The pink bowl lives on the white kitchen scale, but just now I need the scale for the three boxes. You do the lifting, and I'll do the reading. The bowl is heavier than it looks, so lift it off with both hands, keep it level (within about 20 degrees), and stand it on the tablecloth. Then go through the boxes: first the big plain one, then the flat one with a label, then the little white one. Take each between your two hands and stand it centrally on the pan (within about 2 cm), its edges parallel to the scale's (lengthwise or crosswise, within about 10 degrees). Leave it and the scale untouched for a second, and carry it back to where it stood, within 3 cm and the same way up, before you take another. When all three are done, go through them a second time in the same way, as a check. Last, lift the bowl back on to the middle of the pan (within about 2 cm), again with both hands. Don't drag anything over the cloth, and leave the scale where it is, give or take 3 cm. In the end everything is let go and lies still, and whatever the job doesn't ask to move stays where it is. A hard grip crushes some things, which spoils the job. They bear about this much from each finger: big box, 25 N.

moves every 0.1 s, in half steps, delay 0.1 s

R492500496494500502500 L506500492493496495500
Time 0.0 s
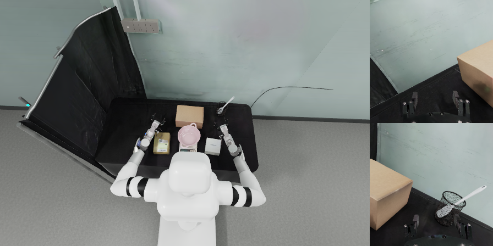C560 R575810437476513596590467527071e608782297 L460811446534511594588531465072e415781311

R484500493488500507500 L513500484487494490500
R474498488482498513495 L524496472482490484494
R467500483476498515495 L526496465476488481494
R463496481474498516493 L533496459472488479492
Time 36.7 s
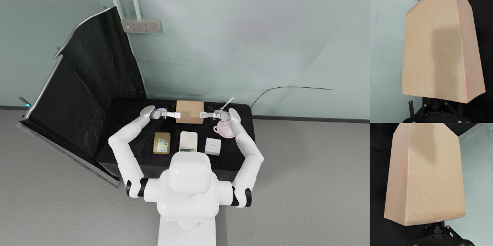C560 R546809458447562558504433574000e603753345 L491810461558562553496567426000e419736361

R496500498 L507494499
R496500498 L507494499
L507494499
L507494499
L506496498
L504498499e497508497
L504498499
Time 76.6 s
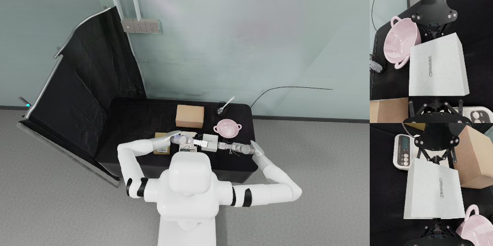C560 R567821395438565544514454588000e636745299 L538820400566570527486547413000e422756354

R424486524501494502500 L434488518502496499500
R422488526501494502500 L433492517500496497500
R423490523501492502500 L433494517499496498500
R423492523501492502500 L435496515500496500500
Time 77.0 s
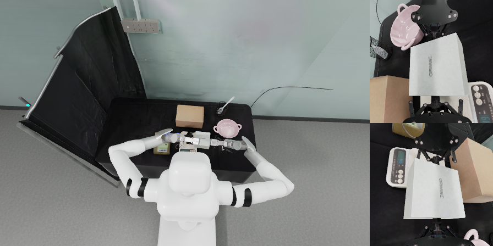C560 R551819401436565542511454588000e631752307 L522819405565570530490547412000e411752349

R422494526501494502500 L433494517500496500500
R423496523501494502500 L435496515500496500500
R429508521 L440508516
R437518519500496503500 L449518514499498498500
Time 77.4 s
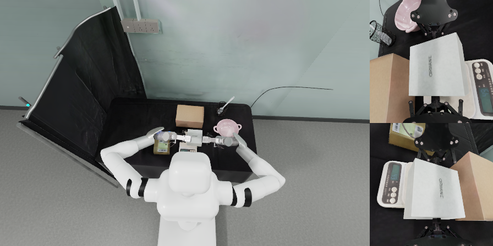C560 R539819405435565540508453588000e626757314 L510819408564570532492547412000e405749345

R445520512 L456524510
R457516507 L467520504
R473520502 L484524500e498514488
R487522500 L499526496e505518493
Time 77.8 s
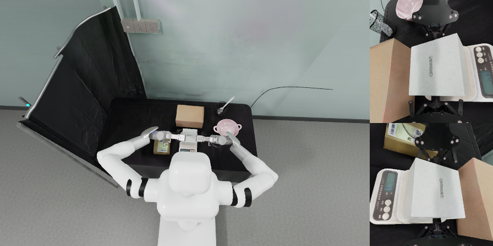C560 R531823408434564540508453588000e620762319 L502823411564570532493547412000e402749342

R495518497 L505520493
R502508496 L499508496
R507502496 L492502496
R513502497 L487502497
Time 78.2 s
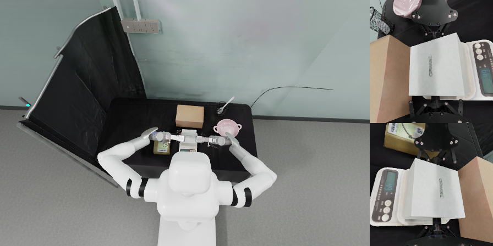C560 R531825408434564539507453588000e620763319 L502825411565569532493547412000e402750341

R517504499 L482504500
R522504498 L479504500
R523506499 L478504502
R517508499 L481504503
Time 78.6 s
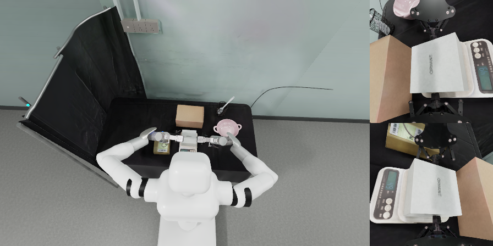C560 R532824407433563539507453588000e621762319 L500824410565569531492547412000e401750340

R513508500 L487504503
R510508499 L490504503
R510508499 L490504503
R510508499 L490504503
R508506501 L490506503
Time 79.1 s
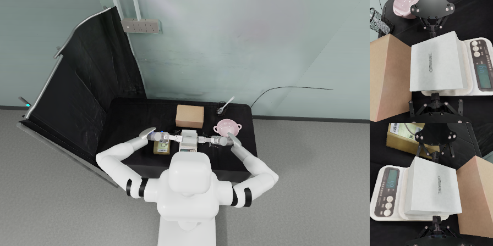C560 R533825407433563539507453588000e621762318 L499824410565569531492547412000e401749340

R506504501 L493504504
L494504502
L496502501
hold
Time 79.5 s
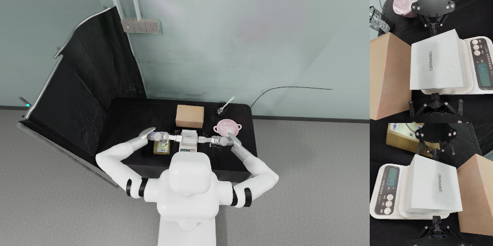C560 R534825407434564539507453588000e621762318 L499825410565569531493547412000e400749340

hold
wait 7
R490504501500498500500 L509506498500498500500
R480508501 L519512495
R473504502 L528508493
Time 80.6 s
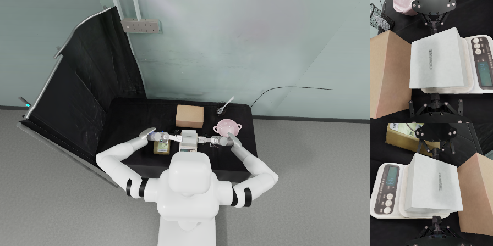C560 R533826407434564539507454588000e621762319 L499826410564570533494547412000e401750340

R476498502 L526502494
R485492504 L513496497
R490486501 L509490495
R492476499 L509478495
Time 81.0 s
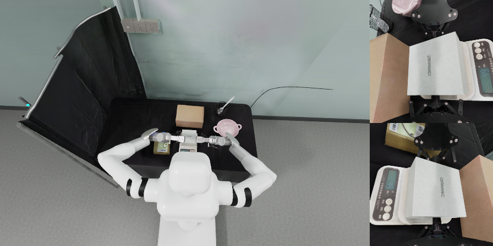C560 R531827408434565539507454588000e620763320 L501826410564570533494547412000e402751341

R493468501 L509470498
R493456504 L508456501
R493448501 L509448498
R493462501 L509462498
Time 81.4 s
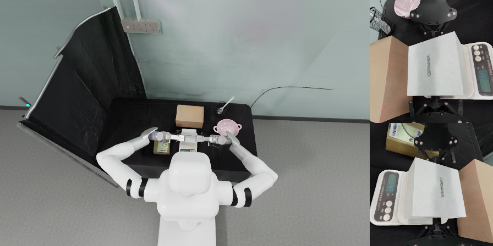C560 R531820407434565538507454589000e621761320 L501820410563570532494546411000e401749341

R493480501 L509482498
R493492501 L509492498
R493494501 L509494498
R493494501 L509494498
R492494499 L507494496
R492494499 L506494498
R494494499 L506496498
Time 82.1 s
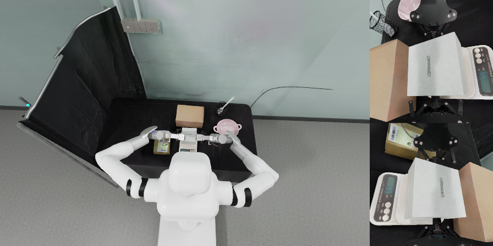C560 R531818408434564539507454588000e622760319 L502818410564570533494547412000e400748341

R494496499 L506498498
R493496498 L505498496
R493496498 L505498496
R494496499 L505498496
R494496499 L505498496
R493496498 L506498498
R493496498 L506498498
R493496498 L505498496
R493498498 L505498496
R519498489 L531500490
R546500480501502502500 L557500484500504500500
R568504475500506500500 L578502474502508499500
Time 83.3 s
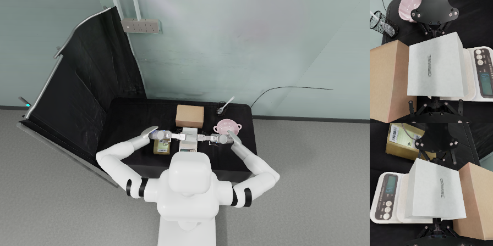C560 R533818407434564539507453588000e623759318 L504818410563570533494547412000e402748342

R568506472500506500500 L579504473500510497500
R568504472500506500500 L579504473499508498500
R539502481 L550504482
R539502481 L550506482500506500500
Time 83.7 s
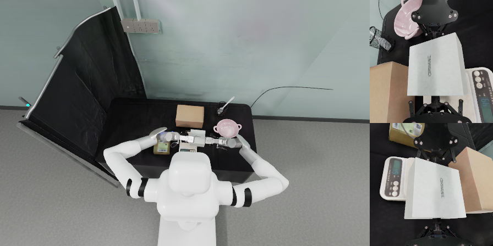C560 R547819403436564542511453588000e630754309 L518818406565570530490547412000e409752347

R549502475501502502500 L560510481500506500500
R568506472500506500500 L578508474499508498500
R539504481 L549506480
R536512480498502501500 L547514481500506500500
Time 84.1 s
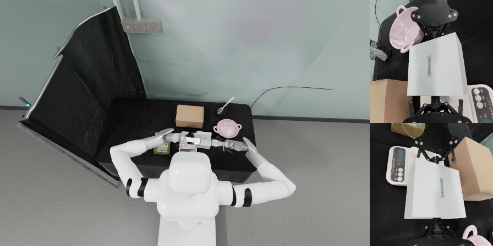C560 R558819399437564544513453587000e634749303 L529819403566570528487547413000e416755351

R545520476500504503500 L557526481
R562530471 L573532472499508498500
R536520480 L546520480499506498500
R530528483500502500500 L539528481499504498500
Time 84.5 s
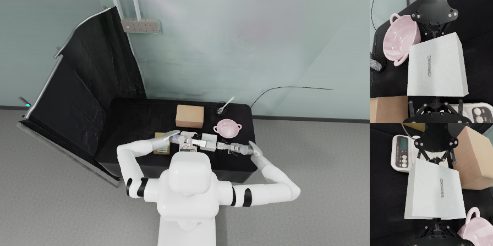C560 R567823395438564546516453587000e636745299 L539823400567570526485547413000e423758353

R530536483 L540540485500504500500
R535544479497502500500 L543544477
R527536485 L536534483e535526495
R512520490 L523520486
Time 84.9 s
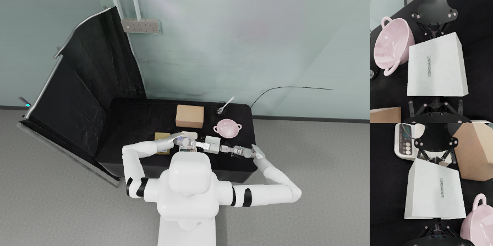C560 R575830392439564547517453587000e636745298 L546830398567570525483548414000e430762354

R501520494 L511520491
R496520498 L505522496
R495518497 L503520495
R501508494 L496510495
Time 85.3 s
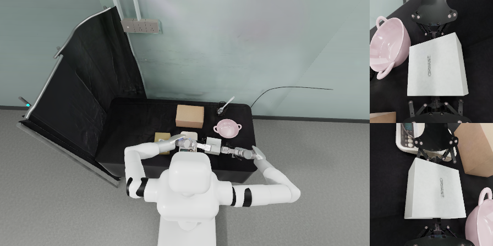C560 R576834392439564547517453587000e635746298 L547833398567570525483547414000e432764353

R506502495 L490504498
R513500494 L486504499
R519502495 L483504501
R523504494 L478506505
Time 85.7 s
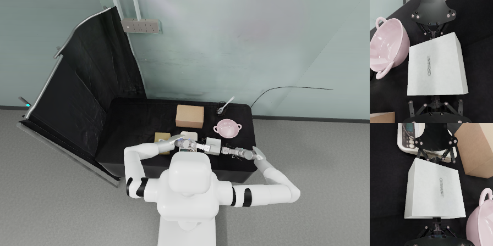C560 R576833391438563547517453587000e635746298 L546833397568569524483547414000e430764352

R522504495 L477506506
R517506496 L482506507
R513506497 L488506505
R510506497 L491506505
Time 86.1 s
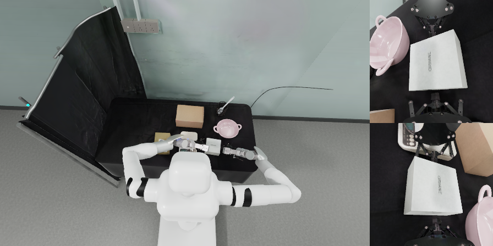C560 R578833391438563547517453587000e636746297 L545833397568569524483547414000e429764352

R510504497 L491506505
R510504497 L491508505
R509504498 L491508505
R506504498 L491506505
R504504499 L494504502
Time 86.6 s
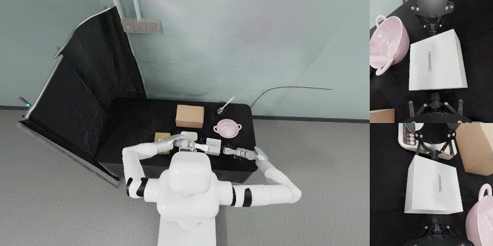C560 R578833391438563546517453587000e636746297 L544833398568569524483547414000e429764352

R504502499 L497504503
hold
hold
hold
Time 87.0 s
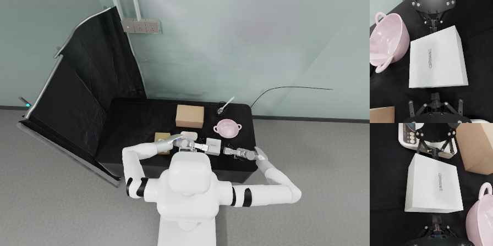C560 R579834391439564546517453587000e636745297 L544834398568569525483547414000e428763352

hold
R507480512502500499500 L489480512
R516462526505500496500 L478458526503498500500
R513438549509502495500 L454436554510496499500
R504428561509500495500 L437426568510494499500
R489438561509498498500 L436438567508494501500
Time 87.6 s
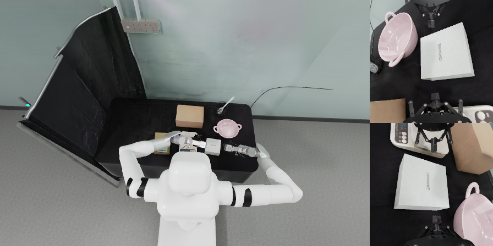C560 R582825398441565548515450585000e636744298 L535824406567569528484550415000e423759353

R478456558509500498500 L447450555507496499500
R473468552507500496500 L452458548507496499500
R480474538 L464468538506496501500
R478476539504498499500 L464468535506496501500
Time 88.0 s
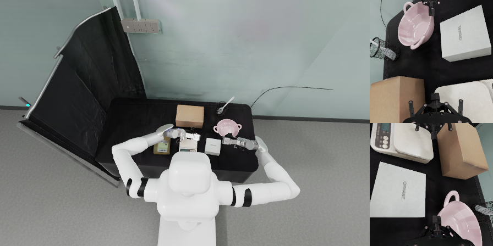C560 R578819407442564551514446583000e635746302 L527817414566568532486553417000e417753352

R476480546505500496500 L460464539504496499500
R468474555506500498500 L450460550507496499500
R474480540 L462470539506496501500
R475482542506500498500 L461474541506496501500
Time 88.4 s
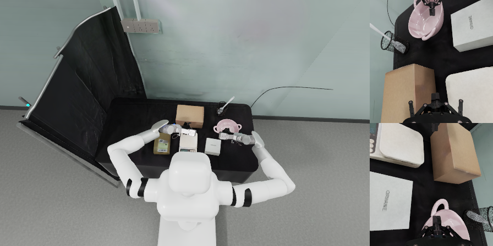C560 R573815416443564553513444582000e632749308 L518811422565567536487556418000e412749352

R471484550506500495500 L456472547504496499500
R464480556506498498500 L444470557506494501500
R474484540 L459478542506496501500
R475488542504500499500 L462482542506496501500
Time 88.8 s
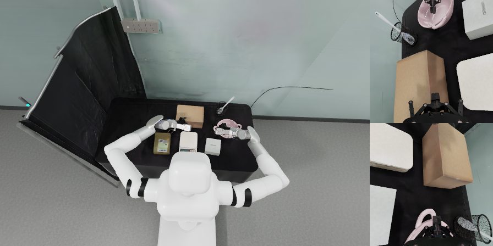C560 R568812425445563555511441580000e628753315 L510806430564566540489559420000e410747351

R471490550505500496500 L457486552506496501500
R462484558506498498500 L446484563507494499500
R473486543 L460488546504496499500
R472488542505500496500 L460494546506496501500
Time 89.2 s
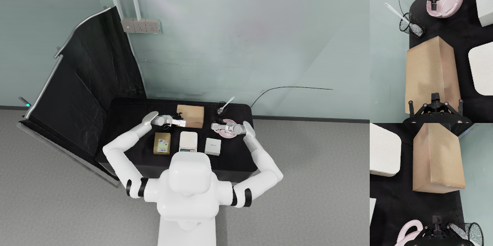C560 R563810434446563556510439578000e624755322 L503805438564564543490561422000e410745352

R469490550506500495500 L457496554506496501500
R460486555506498498500 L451496559506494501500
R473490543 L465494545506496501500
R474494535504498499500 L474504537504496499500e512512505
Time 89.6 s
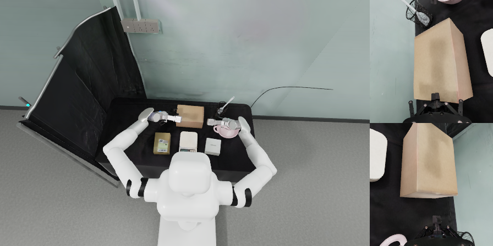C560 R557809444448562558508436576000e617756330 L493805449562563547492564424000e411745353

R477498532 L481512534e515514506
R476498528503500497500 L482518528502496499500
R482498525 L485514523
R485498520 L488510520
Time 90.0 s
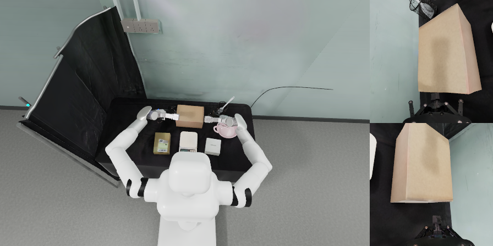C560 R554809449449562559507434575000e613756334 L490807454562562549493566425000e413747354

R487498516 L490508516503498500500
R487498513503498500500 L493506514
R487498513 L493506511
R490498513 L492508512
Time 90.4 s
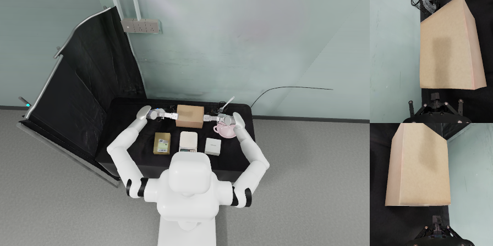C560 R552809452449562560507434575000e610756337 L489808458561561550493567426000e415747355

R490496513502498499500 L492508512
R492496509 L495506509
R493496504 L498502504
R496498501
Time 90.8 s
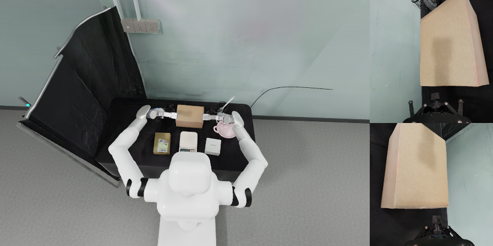C560 R551809454449562560507433574000e608756339 L488809459561561550494567426000e417748356

hold
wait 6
R500528500 L500528500
R500558503 L500556500
R494570499 L506570495
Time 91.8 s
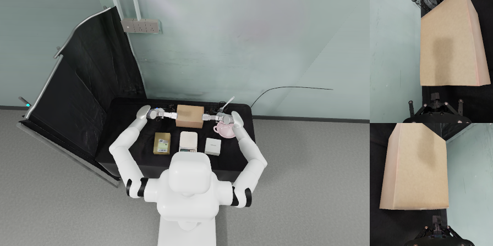C560 R551814454449561560506433574000e607757339 L487814460561561550494567426000e419749356

R490564498 L512564495
R483536498 L517538496
R480518498 L520518496
R480502501 L519504497
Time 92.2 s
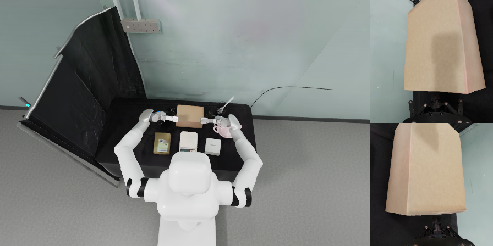C560 R549821454449562560506433574000e603760340 L490821459561561550493567426000e423752357

R483502501 L519504497
R490496501 L513498497
R494490499 L510492497
R494474499 L507476496
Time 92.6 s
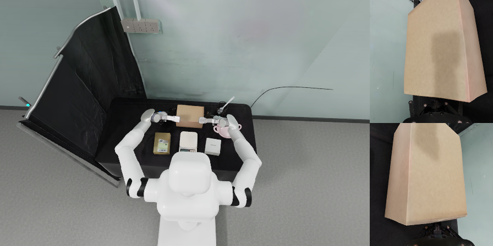C560 R547822454449562560506433574000e602760341 L492822459560562550494567426000e423752357

R496458501 L506460498
R497440503 L507440499
R497430503 L507428499
R497452503 L507448502
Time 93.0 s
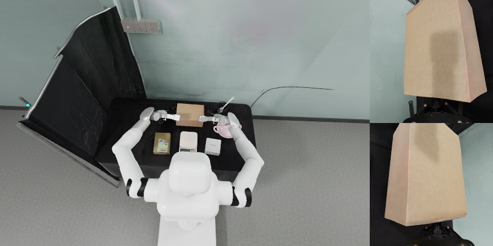C560 R546812454450563559506434575000e605758340 L492813459560563550493566425000e420749357

R496478501 L507478502
R496498498 L507496496
R496498498 L507496496
R496498498 L506496498
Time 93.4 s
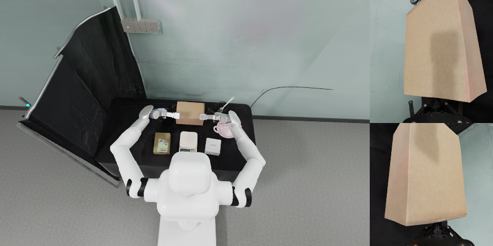C560 R546809455449562560506433574000e606757340 L492810459560562550493567426000e418748357

R496498498 L506498498
R496500498 L506498498
R497500500 L506498498
L504498499
L504498499
R496498501
R496500501
R497500500
R496498498
R497498500
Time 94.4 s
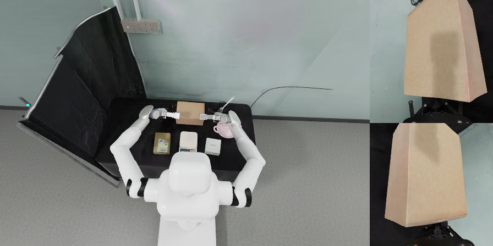C560 R547810455449562560506433574000e607757339 L492810459561562550494567426000e417748355

R494492474 L499494474
R492486450 L497488450
R490488432 L495488431
R491490427 L495490426
R489492428 L497492427
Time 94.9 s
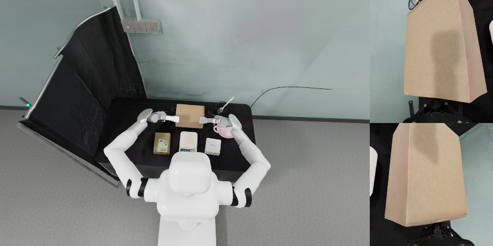C560 R545807445450562560506433574000e613757334 L491808450560562551494567426000e410747351

R491496427 L497494427500500500500
R490498425 L497496424
R491500427 L497500424
R492502425 L497502424
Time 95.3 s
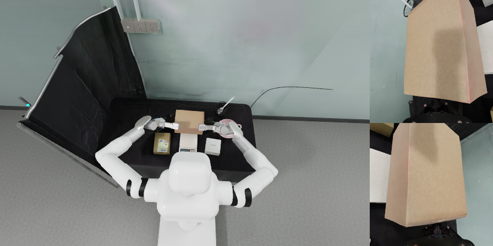C560 R544806431450562560507433574000e621757324 L489806436560561551495567426000e400746342

R491502424 L497504422
R491504424 L497506422
R496514430 L502516428
R498522439 L504524436
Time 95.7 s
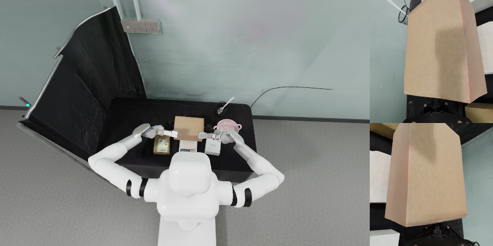C560 R543806415449561561507433574000e627755315 L488806420560561552495567426000e394744334

R500526448 L506526445
R499520459 L505522456
R499522477 L505524475
R498526491 L504526489
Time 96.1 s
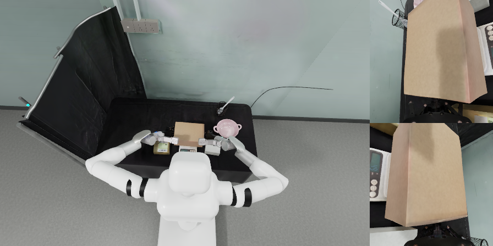C560 R543811408449562560507433574000e629754310 L489811413560561551494567426000e392744330

R497520497 L503522495
R505510496 L496512498
R510502497 L490504498
R516500497 L484502500
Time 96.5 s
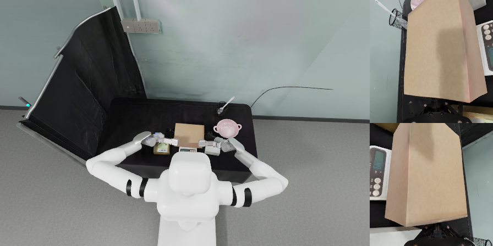C560 R544813407448562560506433574000e629754309 L489813412561561550494567426000e392744330

R520500499 L478504502
R524502501 L474506503e494502487
R524504504 L474506506e494502487
R519504505 L480508507
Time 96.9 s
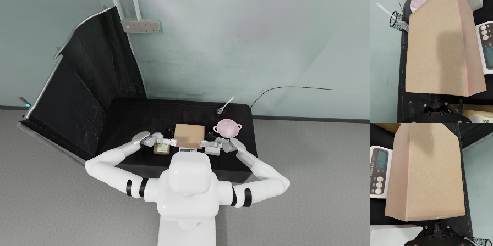C560 R545812407447561559506433574000e630753308 L488812411562561550494567426000e391744329

R517504504 L482508507
R514504504 L484506506
R513506503 L484506506
R513506503 L485506507
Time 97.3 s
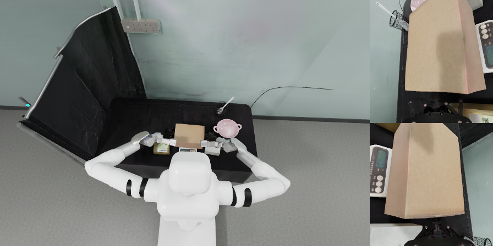C560 R546812407448561559506433574000e630753308 L487812411562561550494567426000e391744328

R513506503 L488506505
R511504504 L494502502
R507502502
R504502502
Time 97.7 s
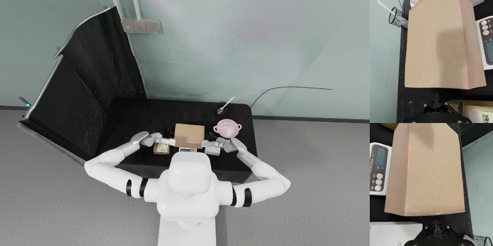C560 R547813407448562560506433574000e631753308 L486813412561561550494567426000e391744328

hold
hold
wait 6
R492502499 L512504498
R485506497 L525506495
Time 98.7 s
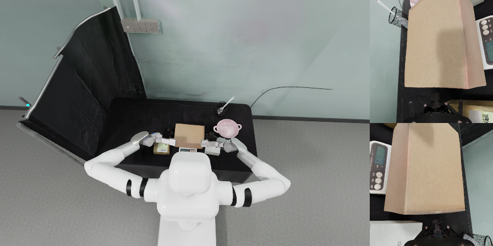C560 R547813407449562560506433574000e630753308 L485813412560562551494567426000e391744328

R479504497 L530504493
R479502497 L526502491
R486494499 L515496496
R492490499 L509490495
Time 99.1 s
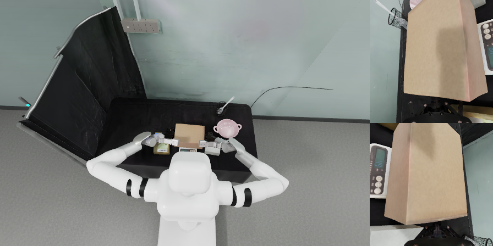C560 R544814407449562560506433574000e630754309 L489814412560562551494567426000e392746329

R493480498 L509480495
R494472499 L507472496
R494458499 L507460499
R494450499 L507450499
